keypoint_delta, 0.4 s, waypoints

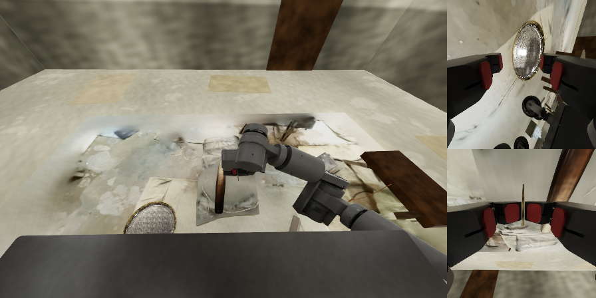R 90 673 428, 0 95 32, -100 0 -1, 1. L -554 893 69, 42 65 63, 37 -76 53, 106. Base. Camera 1007, 1 74 67, 100 -2 0

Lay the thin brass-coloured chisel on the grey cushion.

R500508500496500500504500500 L500501500500501497502495504 B500500500
